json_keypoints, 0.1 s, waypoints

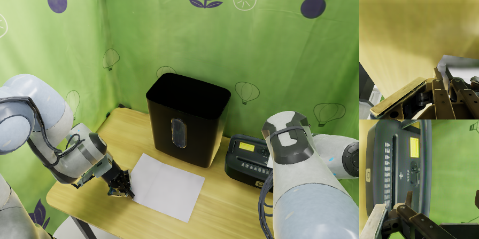R 553 -313 315, 63 30 -72, 74 4 67, 84. L 316 166 31, -9 -59 -80, 99 5 -14, 8. Camera -84 -211 1001, 64 27 -72, 39 -92 0
{"right": {"points": [477.7, -348.6, 401.1, 514.4, -315.2, 280.1, 591.8, -311.1, 349.4]}, "left": {"points": [325.9, 237.7, 126.8, 329.5, 167.1, 28.8, 301.6, 165.6, 32.9]}}

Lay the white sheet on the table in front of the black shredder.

{"right": {"points": [477.3, -348.4, 400.3, 514.8, -314.7, 279.8, 591.5, -311.1, 349.0]}, "left": {"points": [307.6, 237.6, 129.0, 327.3, 169.5, 28.3, 272.1, 167.4, 34.2]}}
